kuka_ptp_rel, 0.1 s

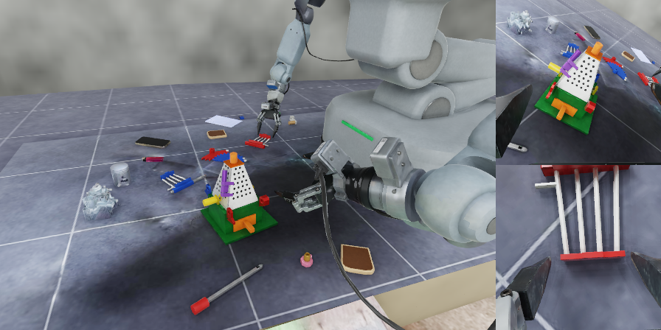R joints -85 26 -14 57 38 29 -25, 141 -502 16, 38 37 -85, 69 -73 -1, 75. L joints 58 -26 10 -72 -66 -10 63, 394 265 275, 37 -89 -28, -79 -45 41, 101. Camera 642 747 584, -28 -83 -48, -95 31 0

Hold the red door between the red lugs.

R: PTP_REL {A1 0.12, A2 0.17, A3 0.01, A4 -0.03, A5 -0.11, A6 -0.02, A7 0.08}
R: GRIP(70.2)
L: GRIP(101.4)
